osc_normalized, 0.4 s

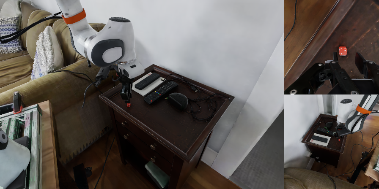R 443 161 47, 0 0 -100, 55 83 0, 37. Camera 274 -357 522, 32 69 -64, 89 -45 -3

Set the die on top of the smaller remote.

[-0.004, 0.003, -0.084, 0.001, -0.001, -0.016, 0.16]
